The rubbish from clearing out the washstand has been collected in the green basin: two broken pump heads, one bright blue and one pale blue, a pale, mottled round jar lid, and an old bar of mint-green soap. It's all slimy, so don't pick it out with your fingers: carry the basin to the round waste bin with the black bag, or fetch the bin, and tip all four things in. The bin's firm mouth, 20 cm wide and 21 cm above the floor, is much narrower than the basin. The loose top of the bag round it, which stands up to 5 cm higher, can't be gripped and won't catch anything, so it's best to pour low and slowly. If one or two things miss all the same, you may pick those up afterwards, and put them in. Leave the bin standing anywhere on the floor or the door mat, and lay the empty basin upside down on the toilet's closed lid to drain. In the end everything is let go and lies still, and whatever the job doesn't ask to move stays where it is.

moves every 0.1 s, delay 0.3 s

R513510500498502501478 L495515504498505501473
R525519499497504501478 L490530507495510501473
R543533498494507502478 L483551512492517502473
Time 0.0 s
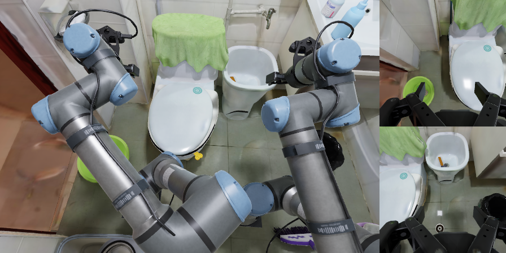C561 R589649379504587549600501492087 L441649389499587549600504495088

R550538498493508502494 L479561514490519502489
R558544497492509502500 L477568516489522502500
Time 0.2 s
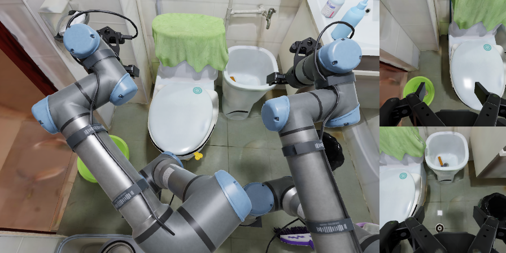C561 R593652379504588547599501489071 L440654390501588547599505489071

R557543497493509502500 L476568516489521502500
R558543496493509503500 L476568515490522502500
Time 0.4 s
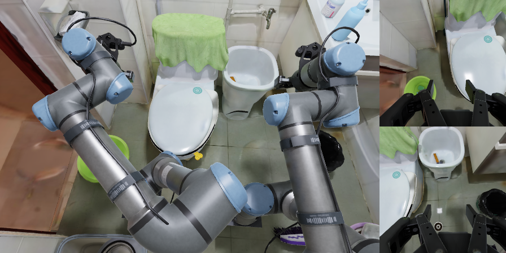C561 R601659379505590543599502484065 L436664393506591541597505477061

R558542496494508503500 L476569515490521502500
R558542494494508503500 L477569514490522502500
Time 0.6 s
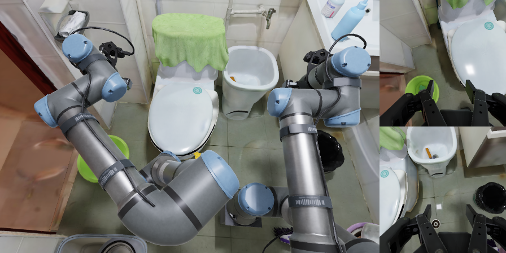C561 R612667378507592539598502479065 L432677395510594534593503463060

R558542494494508503500 L477569514490522502500
R558541492494508504500 L477569514490522502500
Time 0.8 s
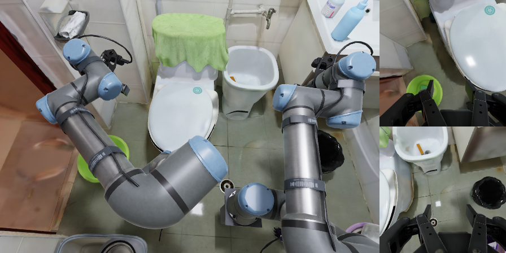C561 R623674378507594534596503473065 L427689398513596526587502451060

R559540492495508504500 L477568514490522501500
R558539490495508504500 L477568514490521501500
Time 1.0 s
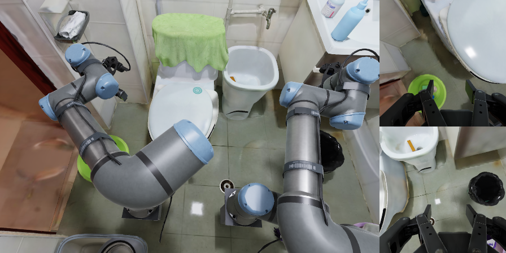C561 R630680378507595532595503470065 L424699400514597520582500443060

R559539489495508504500 L476567514490521502500
R558539488496507504500 L476568514490521502500
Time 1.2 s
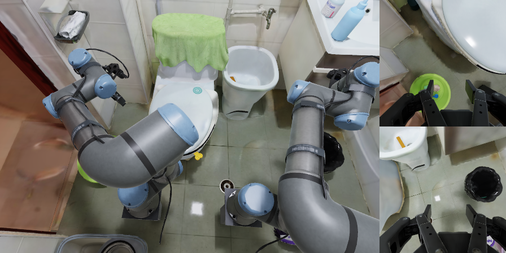C561 R641688376506596527594504465065 L420711402516598512573496432060

R559539487496507504500 L476568514490522502500
R558539486496507503500 L476568513491522502500
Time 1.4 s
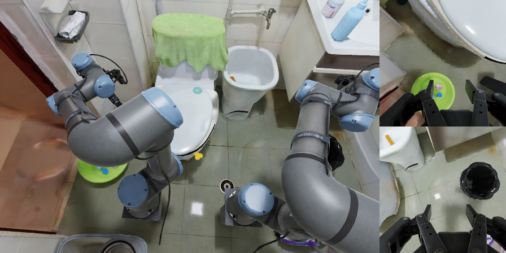C561 R652695375505597524591505460065 L416723404517599503563492423060

R559539486496507503500 L476568513491522502500
R558539485497507504500 L476568513491522502500
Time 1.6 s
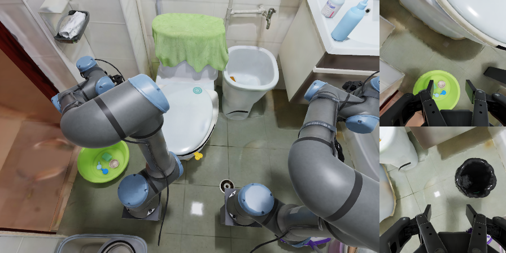C561 R665704372504598521589506455065 L410739407515599493550486414060

R559539485497508504500 L476569514490522502500
R558538484497508504500 L477569514490522502500
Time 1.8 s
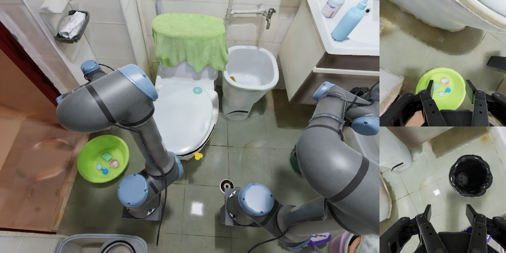C561 R675711370503598518587507450065 L405751409512598485538482409060

R558539484497507503500 L476569514490521502500
R558539483497507504500 L476568513491521501500
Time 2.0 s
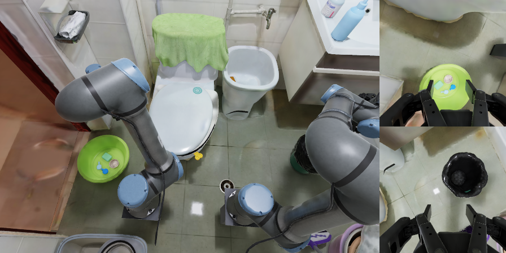C561 R683716368501599516585508447065 L402760411510597480528478407060

R558540483497507504500 L476568513491522502500
R558539483497508504500 L477569513490522502500
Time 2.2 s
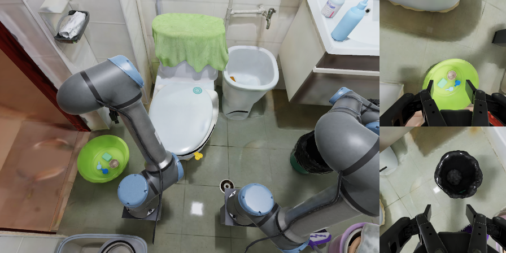C561 R694723366500599514582508443065 L398773413506596472516472405060

R557539483497507503500 L476569513490522502500
R555538483497507503500 L477566512491521501500
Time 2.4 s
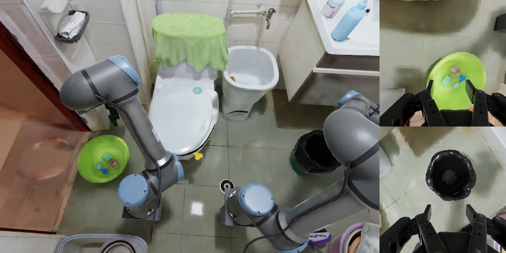C561 R705730363498599512579509439065 L393785415501594466503466406060

R552536483497507503500 L478563512491521501500
R541529487498505503500 L484549510493516502500
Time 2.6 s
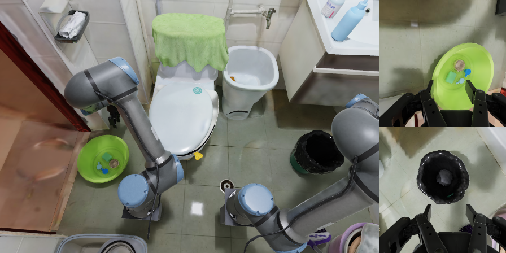C561 R715737361496599510576510435065 L389797418495592461491461409060

R531522490498504502500 L487538507495512501500
R515511495 L494519503498506501500
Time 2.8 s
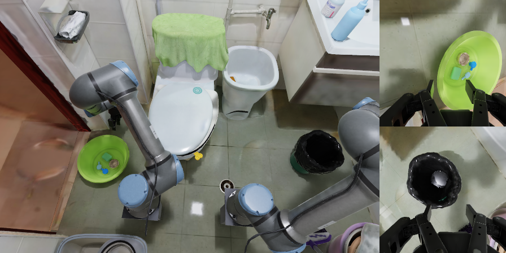C561 R725744358495599509573510432065 L384809420489590457479455413060

R507505497 L498509502499503500500
hold
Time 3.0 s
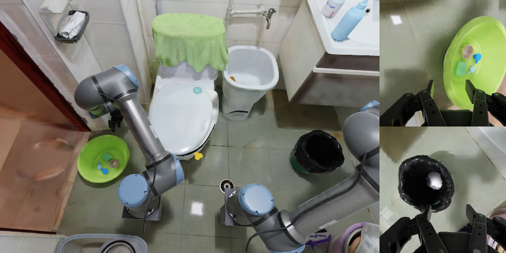C561 R733750356493599507570510429065 L381819421483587454470451418060

hold
hold
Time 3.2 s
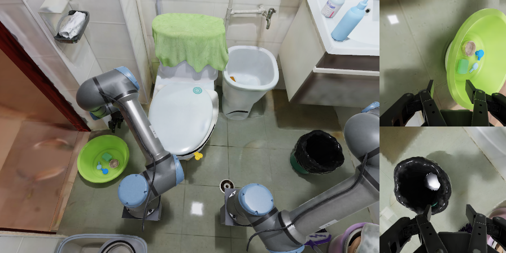C561 R735751355493600507569510429065 L380821422481587454468450419060

R497527501 L499506495
R493554503 L498512489
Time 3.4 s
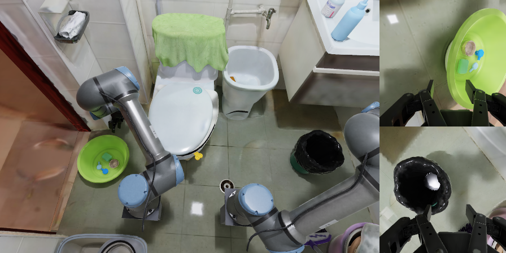C561 R735751355493600507569510429065 L380821422481587454468450419060

R489575504 L497516485
R489575506 L496517484
R490575505 L496517487
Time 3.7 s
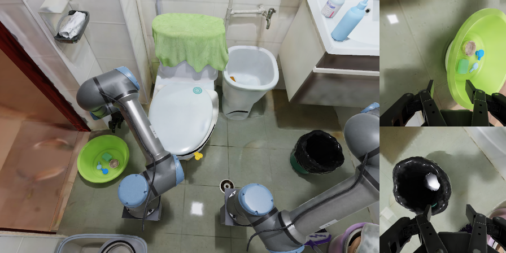C561 R735756355493600507569510428065 L380822421481587454468450419060

R491575506 L496517488
R492571505 L496516490
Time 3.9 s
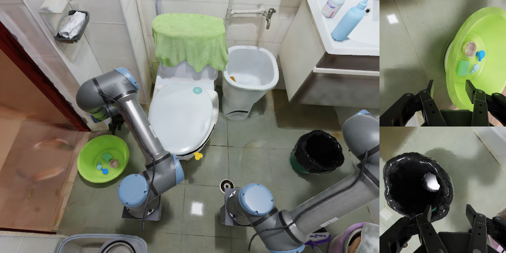C561 R732773356493600507569510428065 L380826418481587454468450419060

R493567505 L496515490
R495553504 L496514492
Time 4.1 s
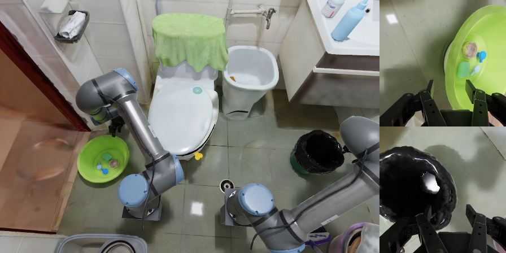C561 R731783357493600507569510428065 L379828416481587454468450419060

R497542504 L496513492
R499528504 L496512493
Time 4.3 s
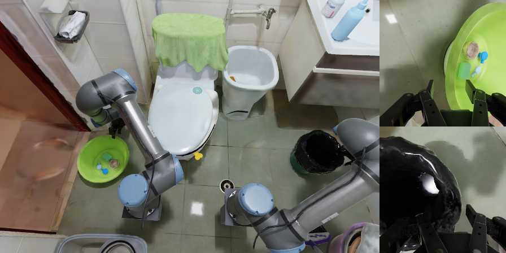C561 R729799358493600507569510428065 L379831414481587454468450419060

R499524503 L496511494
R499520503501500500483 L497510494499501500488
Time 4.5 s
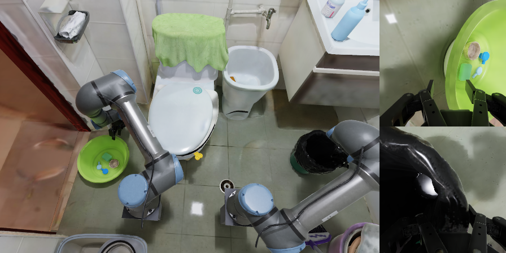C561 R729807358493600507569510428065 L378834413481587454468450419060

R498520502501500500483 L497509495499501500488
R499512502501500500460 L497505496500500500460
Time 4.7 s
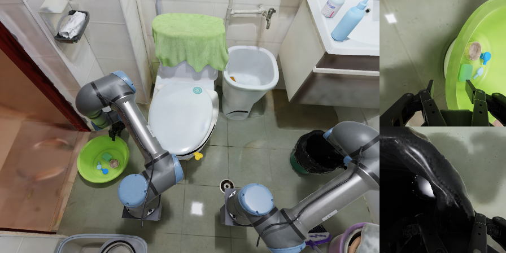C561 R729811359493600507569510428065 L378836412481587454468450420060

R500505501500500500460 L498502498500499500460
R500500501500500500460 L499500499500500500460
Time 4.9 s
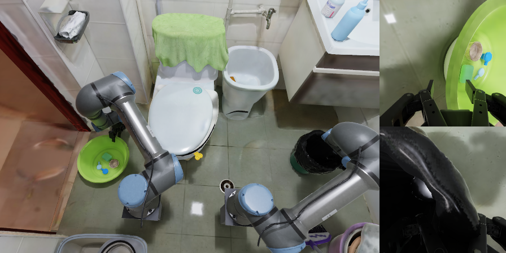C561 R728814359493599507569510429058 L378837411481587453467450420055

R500500501500500500468 L499500500500500500469
R499501500500500500485 L499500500500500500476
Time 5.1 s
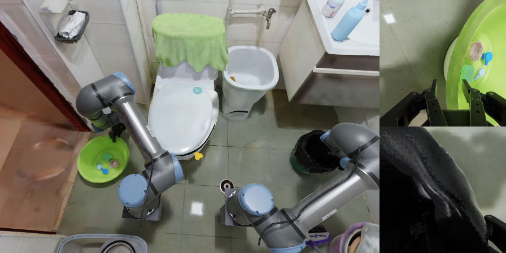C561 R728816359493599508569510429040 L377838411481586453467450420040

R500500500500500500492 L499500500500500500476
R500500501500500500493 L500500500500500500476
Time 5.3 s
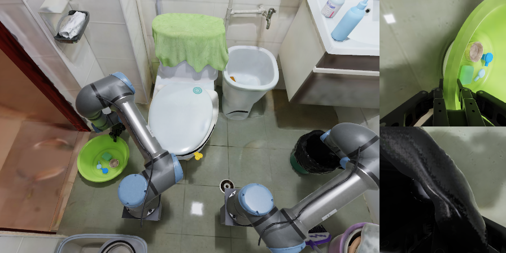C561 R728816359493599508569510428012 L377838411481586453467450420025

R499500500500500501493
R499500500500500500493
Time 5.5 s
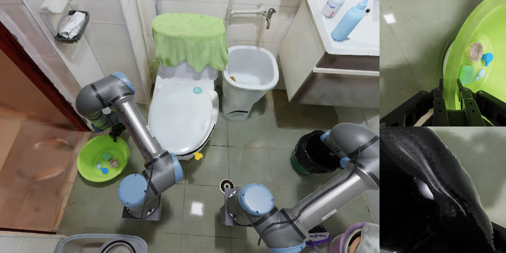C561 R728816359493599508569510428006 L377838411481586453467450420025

R500500500
R500500500
